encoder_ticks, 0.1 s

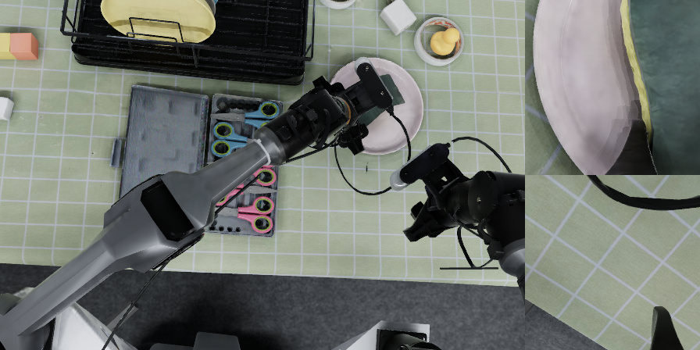R joints -1 84 -44 -1 51 -42, 236 -312 102, 0 0 -100, 65 -76 0, 37. L joints -50 156 -141 -2 48 5, 404 -193 18, 27 -39 -88, -84 -55 -2, 53. Camera 144 17 864, 16 -7 -98, 8 -99 9
2036,3008,1549,2031,2632,1571,37,1477,3823,446,2027,2599,2105,53

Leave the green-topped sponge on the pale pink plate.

2036,3008,1549,2031,2632,1571,37,1473,3827,444,2030,2592,2104,13
